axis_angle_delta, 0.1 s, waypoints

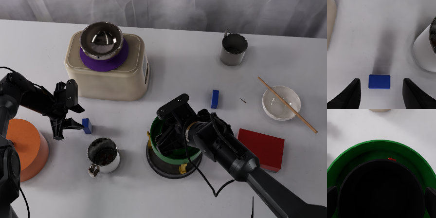R 341 -10 163, 40 30 -87, 60 -80 0, 98. L 388 273 93, 7 -51 -85, -99 -15 1, 46. Camera 5 6 981, 43 3 -90, 7 -100 0

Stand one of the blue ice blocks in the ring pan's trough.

right position: -0.1 -0.1 0.2; rotation: -0.27 -0.96 0.02 0.9; gripper: 9.9
left position: 0.1 0.1 -0.1; rotation: 0.49 -0.80 0.34 0.5; gripper: 4.6
